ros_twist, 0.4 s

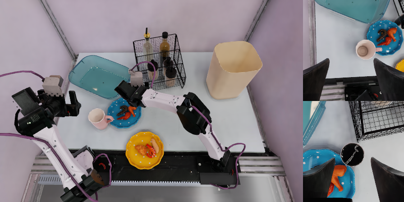R 354 84 101, 79 -1 -61, 1 -100 3, 70. L 186 354 290, 81 -7 -58, -8 -100 1, 86. Camera -198 -23 943, 52 4 -86, 1 -100 -4

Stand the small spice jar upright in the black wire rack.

right_twist: {linear: {x: 0.020, y: 0.002, z: -0.020}, angular: {x: 0.00, y: 0.00, z: 0.00}}
right_gripper: {position: 0.070}
left_twist: {linear: {x: 0.000, y: 0.000, z: 0.000}, angular: {x: 0.00, y: 0.00, z: 0.00}}
left_gripper: {position: 0.086}
